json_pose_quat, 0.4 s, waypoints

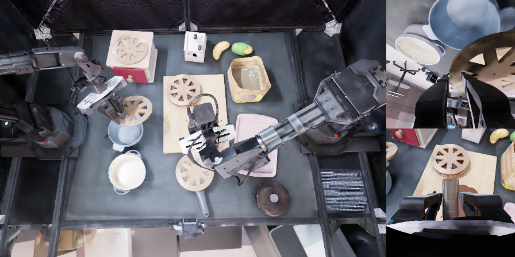R -30 -34 152, 72 21 -66, 28 -96 1, 24. L -6 209 144, -48 -28 -83, 78 -56 -26, 16. Camera -282 -15 874, 32 0 -95, -2 -100 -1
{"right": {"position": [-0.030, -0.034, 0.152], "rotation": [0.056, -0.902, -0.130, -0.407], "gripper": 0.024}, "left": {"position": [-0.006, 0.209, 0.144], "rotation": [0.004, 0.836, 0.468, -0.288], "gripper": 0.016}}

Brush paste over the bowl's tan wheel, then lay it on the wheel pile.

{"right": {"position": [-0.029, -0.034, 0.152], "rotation": [0.057, -0.903, -0.136, -0.405], "gripper": 0.000}, "left": {"position": [0.011, 0.172, 0.164], "rotation": [-0.051, 0.737, 0.564, -0.370], "gripper": 0.000}}
